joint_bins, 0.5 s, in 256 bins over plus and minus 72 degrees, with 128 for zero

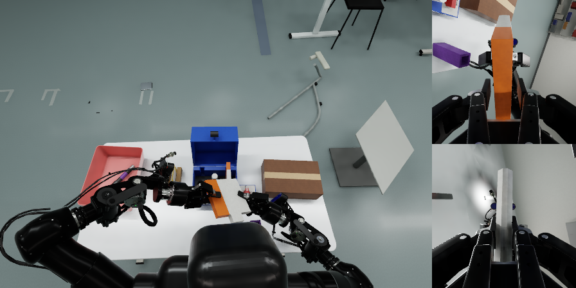R joints 1 -32 56 101 -34 43 24, 298 -82 295, 39 84 36, -22 47 -85, 19. L joints -125 52 34 -113 -27 -34 9, 277 6 350, 3 -87 -49, 24 -47 85, 37. Camera 32 2 1157, 49 -1 -87, -3 -100 -1

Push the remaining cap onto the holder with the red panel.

128 129 131 129 139 108 122 0 117 141 124 131 152 114 136 112
